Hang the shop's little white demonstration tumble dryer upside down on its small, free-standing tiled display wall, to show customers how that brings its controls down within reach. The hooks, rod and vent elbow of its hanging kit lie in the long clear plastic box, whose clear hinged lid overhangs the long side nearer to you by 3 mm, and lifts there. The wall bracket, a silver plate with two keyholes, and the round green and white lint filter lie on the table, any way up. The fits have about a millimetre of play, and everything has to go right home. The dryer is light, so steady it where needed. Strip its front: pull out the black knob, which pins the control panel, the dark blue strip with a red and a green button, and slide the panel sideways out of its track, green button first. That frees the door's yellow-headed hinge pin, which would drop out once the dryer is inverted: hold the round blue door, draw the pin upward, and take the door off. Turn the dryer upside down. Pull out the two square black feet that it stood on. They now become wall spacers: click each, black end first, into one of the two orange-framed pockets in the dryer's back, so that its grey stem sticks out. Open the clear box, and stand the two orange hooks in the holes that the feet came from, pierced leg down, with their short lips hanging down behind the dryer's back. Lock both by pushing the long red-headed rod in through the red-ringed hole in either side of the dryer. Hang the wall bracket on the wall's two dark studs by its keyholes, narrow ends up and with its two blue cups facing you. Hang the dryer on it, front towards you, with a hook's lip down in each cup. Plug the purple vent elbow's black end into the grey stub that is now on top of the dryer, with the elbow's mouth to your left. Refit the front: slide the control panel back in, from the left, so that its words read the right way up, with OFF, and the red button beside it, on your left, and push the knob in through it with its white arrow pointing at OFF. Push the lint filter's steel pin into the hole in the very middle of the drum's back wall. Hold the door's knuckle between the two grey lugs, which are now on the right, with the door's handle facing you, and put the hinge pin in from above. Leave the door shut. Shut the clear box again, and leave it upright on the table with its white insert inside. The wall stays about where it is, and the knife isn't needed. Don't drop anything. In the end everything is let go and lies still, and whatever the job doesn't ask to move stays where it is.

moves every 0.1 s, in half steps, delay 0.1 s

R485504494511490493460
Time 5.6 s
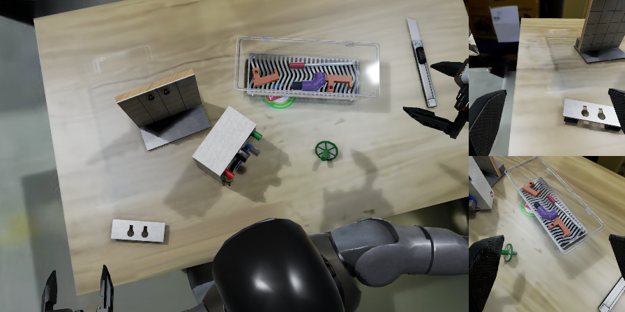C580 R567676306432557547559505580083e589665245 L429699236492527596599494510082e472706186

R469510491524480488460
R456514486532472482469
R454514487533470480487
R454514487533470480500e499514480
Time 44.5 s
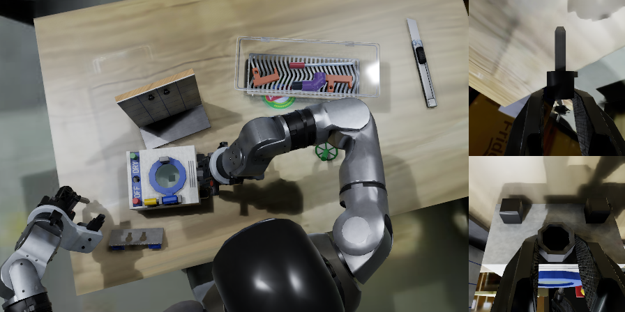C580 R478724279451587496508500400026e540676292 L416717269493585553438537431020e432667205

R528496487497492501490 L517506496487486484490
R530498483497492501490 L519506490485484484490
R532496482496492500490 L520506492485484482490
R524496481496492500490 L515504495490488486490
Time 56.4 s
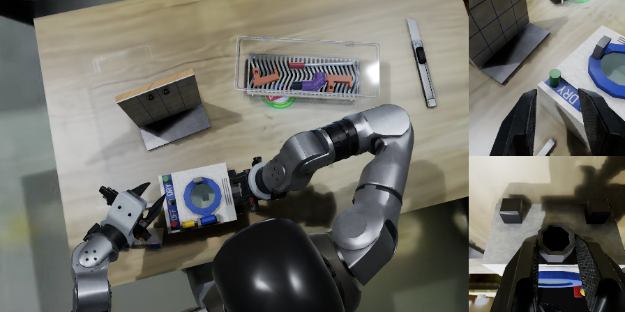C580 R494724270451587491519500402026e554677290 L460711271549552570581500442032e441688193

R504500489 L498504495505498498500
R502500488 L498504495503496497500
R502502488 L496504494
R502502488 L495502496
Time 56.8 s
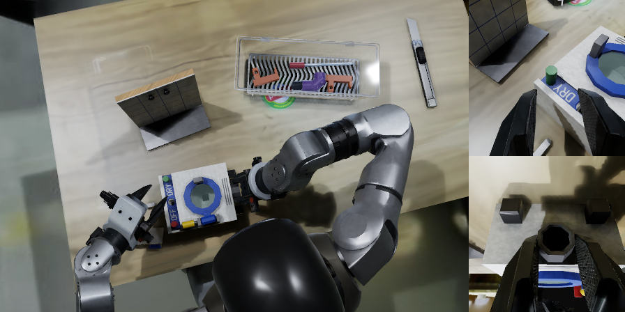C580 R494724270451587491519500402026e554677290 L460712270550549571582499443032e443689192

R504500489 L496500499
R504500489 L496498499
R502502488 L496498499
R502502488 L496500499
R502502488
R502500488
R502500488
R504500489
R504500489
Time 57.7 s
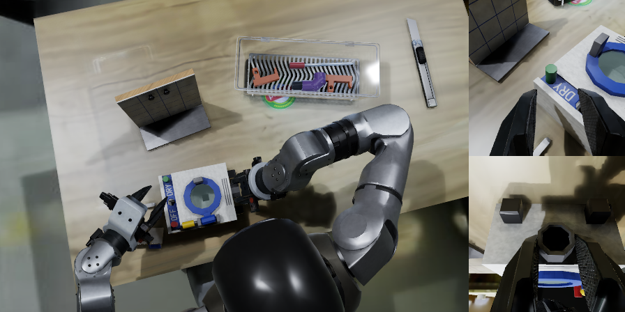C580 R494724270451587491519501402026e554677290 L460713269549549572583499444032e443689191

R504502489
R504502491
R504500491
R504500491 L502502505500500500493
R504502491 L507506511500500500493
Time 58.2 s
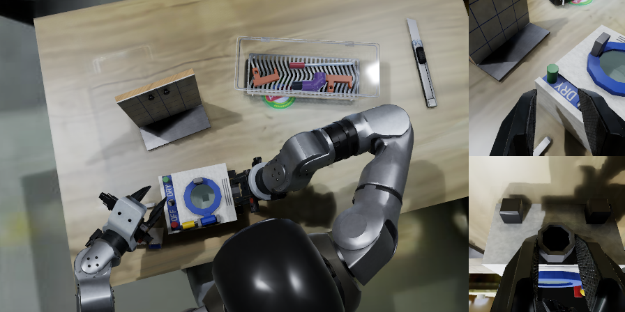C580 R494724270451587491519500402026e554677290 L460712269549549572583500444031e443689191

R504502491 L510508514
R504500491 L510512512
R504500491 L508512512
R504500491 L509512510
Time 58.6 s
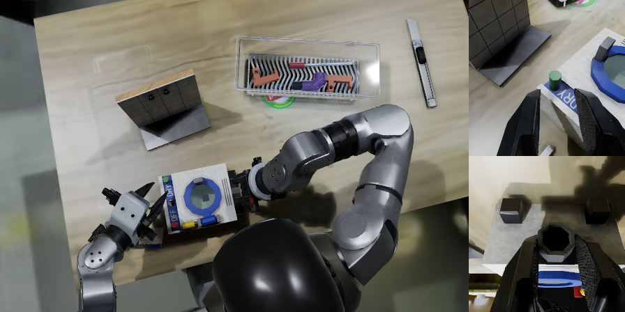C580 R494724270451587491519500402026e554677290 L461713272549549572583501444026e442690193

R504502491 L509510510
R504500491 L510510508
R504500491 L506508507
R504500491 L507508505
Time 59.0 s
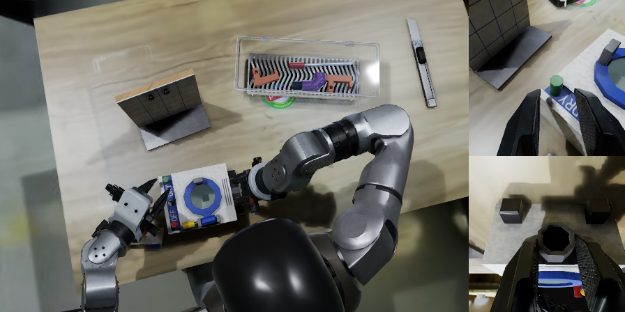C580 R494724270451587491519500402026e554677290 L462714273549549572583500444026e442691195

R504502491 L506506507
R504502491 L507508509
R504500491 L509508510
R504500491 L510510508
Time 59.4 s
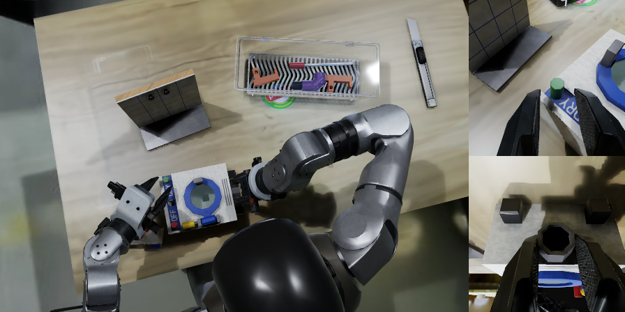C580 R494724270451587491519500402026e554677290 L463715274549549572583500444026e442692196

R504500491 L510510508
R504502491 L508508507
R504500491 L507508509
R504500491 L508508507
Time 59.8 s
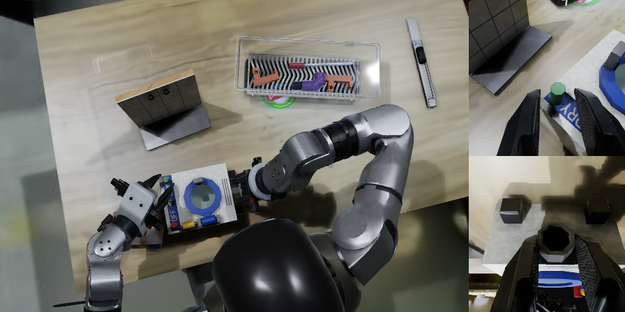C580 R494724270451587491519500402026e554677290 L464716276549549572583500444026e442693197

R504500491 L507506505
R504502491 L504504501
R504500491
R504500491 L504500501
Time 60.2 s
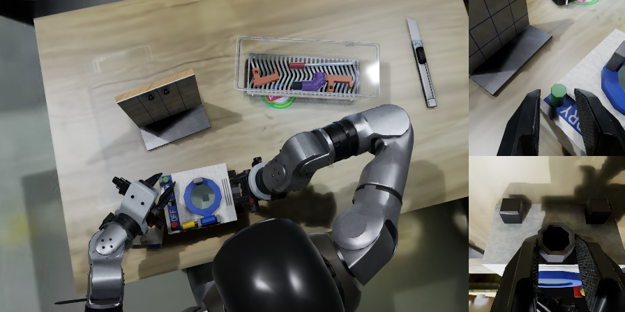C580 R494724270451587491519500402026e554677289 L464717276549550572583500444026e442694198

R504500491 L506500502
R504500491 L506500500
R504500491 L506500500
R503502493 L506500500
R503502493 L506500500
R500500494 L506500500
R502500494 L504500500
R502502494 L504500500
R502500494 L504500501
R502500494 L504500500
R502500494 L504500500
R502502494 L504500501
R501500496 L504500501
R500500496 L504500500
R501500496 L504500501
R502502494 L504500501500502500475
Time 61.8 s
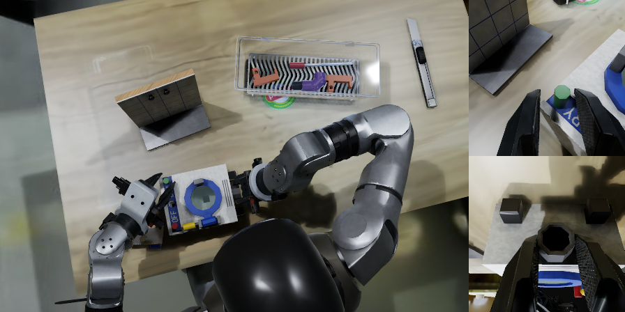C580 R494724269451587490520500402026e554677289 L464717276549550572583500444026e442694198

R501500496 L504500501500502500475
R501500496 L504500500500502500488
R501500496 L504500501500500500491
R500500496 L504500501500500500491
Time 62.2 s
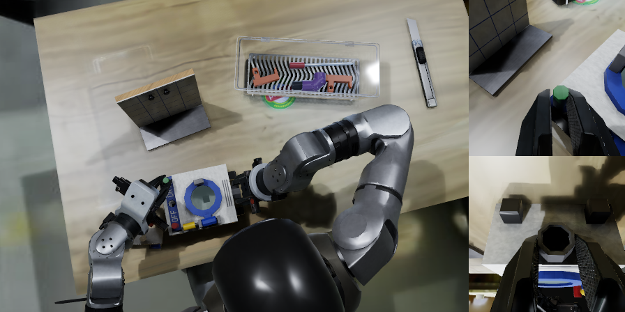C580 R494724269451587490520500402026e554677289 L464717276549550572583500444011e442694198

R500500496 L504500500498500499491
R501502496
R501502496
R501500496
R501500496
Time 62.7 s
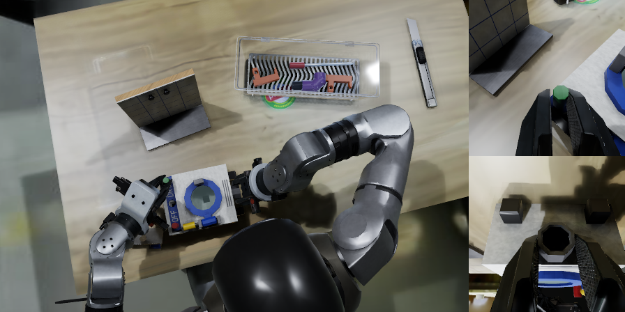C580 R494724269451587490520500402026e554677289 L464717276548550572583500444011e442694198

R501500496
R500500496
R500502496
R501502496
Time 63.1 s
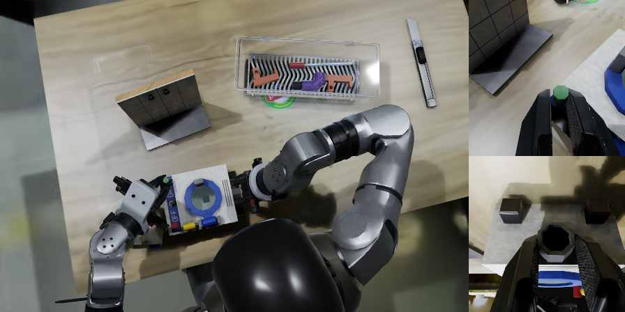C580 R494724269451587490520500402026e554677289 L464717276548550572583500444010e442694198

R501500496
R501500496
R500500496
R500500496
R501502496
R501502496 L498500512
L495500524
L493500531
L493502531
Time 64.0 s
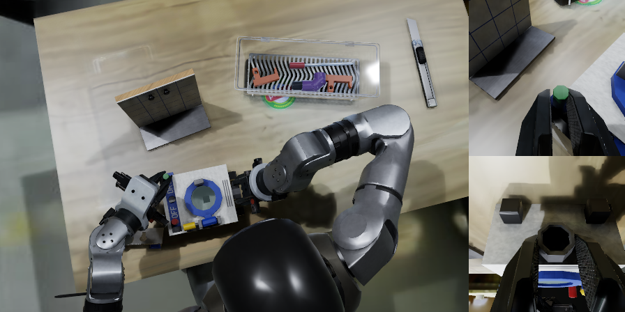C580 R495724269451587490520500402026e554677289 L464717279548550572583500444010e442694201

L492502533
L494502521
L494500521
L495500526
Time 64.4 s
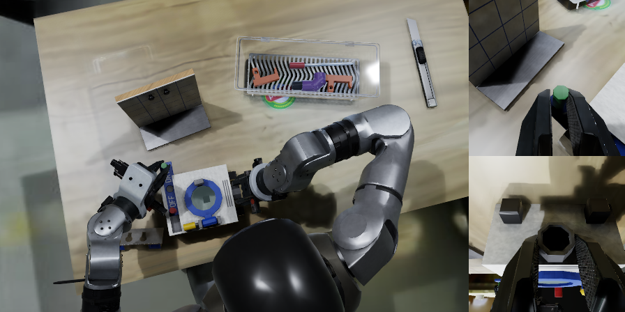C580 R495724269451587490520500402026e554677289 L463717284548550571583499444010e441695206

L493500536
L492500533
L492500533
L493500531
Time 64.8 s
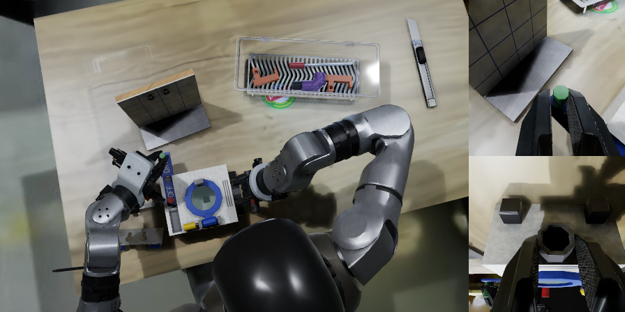C580 R495724269451587490520500402026e554677289 L462717289549551571583499444010e440696211

L493500531
L493498529
L493498525
L493498523
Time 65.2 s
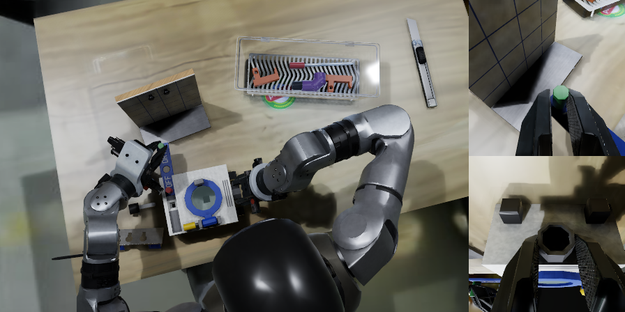C580 R495724269451587490520500402026e554677289 L461717293549551571583498444011e440696216

L493498523
L493498523
L492498521
L493496519
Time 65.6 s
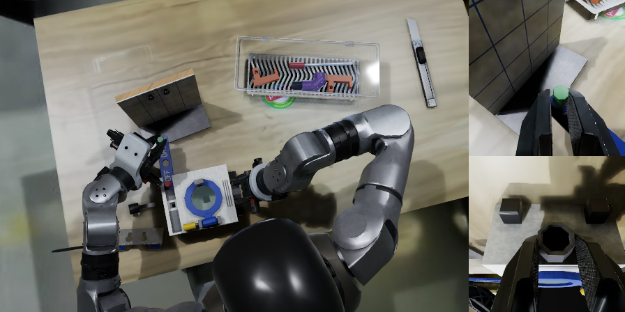C580 R495724269451587490520500402026e554677289 L461717296550551570582498444010e441696219

L493496519
L494496517
L494496517
L494496515
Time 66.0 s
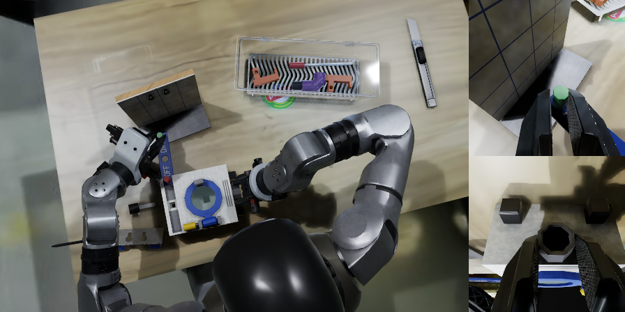C580 R495724269451587490520500402026e554677289 L461717298550551570582497443010e441695221

L494496517
L494496517
L494494517
L494494517
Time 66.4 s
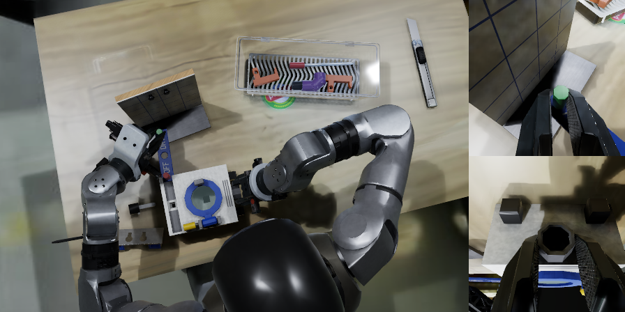C580 R495724269451587490520500402026e554677289 L460718300550551570582497443010e441695223

L494494517
L493494519
L491492518505500504491
L491494514505500504491
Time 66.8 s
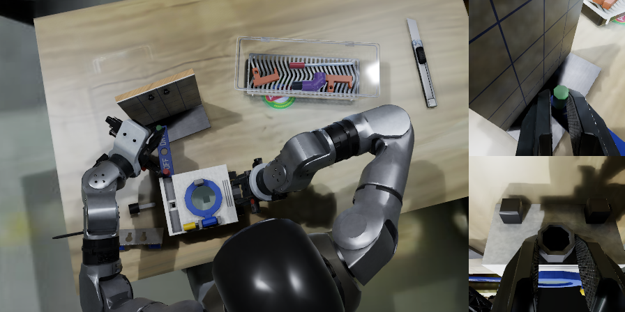C580 R495724269451587490520500402026e554677289 L460718302549551570583497444010e441695225

L495494509
L495492507
L495490507
L495490507
